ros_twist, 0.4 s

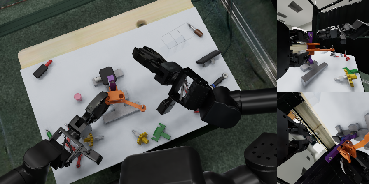R 485 -123 204, 90 35 -27, -10 76 65, 15. L 398 41 123, 49 -87 -8, -11 3 -99, 38. Camera 131 40 1046, 25 -12 -96, -39 -92 1

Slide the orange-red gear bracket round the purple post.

right_twist: {linear: {x: 0.000, y: 0.000, z: 0.000}, angular: {x: 0.00, y: 0.00, z: 0.00}}
right_gripper: {position: 0.015}
left_twist: {linear: {x: -0.006, y: -0.017, z: -0.001}, angular: {x: 0.01, y: -0.07, z: 0.56}}
left_gripper: {position: 0.000}
